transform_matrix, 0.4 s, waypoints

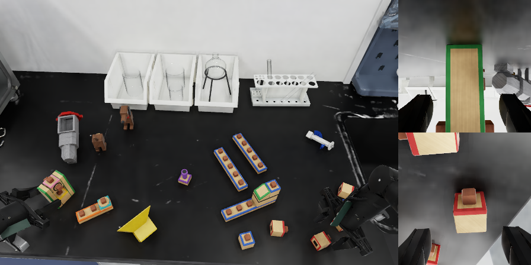R 289 -282 62, -9 27 -96, -92 -39 -3, 55. L 350 456 55, 79 -39 -48, 45 89 2, 55. Camera -1 24 766, 65 3 -76, 5 -100 0
right matrix: 0.386 -0.919 -0.086 0.289 -0.880 -0.394 0.266 -0.282 -0.278 -0.027 -0.960 0.062; gripper: 0.055
left matrix: -0.416 0.452 0.789 0.350 0.231 0.892 -0.389 0.456 -0.880 0.021 -0.475 0.055; gripper: 0.055

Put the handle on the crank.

right matrix: 0.385 -0.919 -0.086 0.289 -0.880 -0.394 0.267 -0.282 -0.279 -0.027 -0.960 0.062; gripper: 0.056
left matrix: -0.363 0.522 0.772 0.331 0.327 0.847 -0.419 0.474 -0.872 0.100 -0.479 0.079
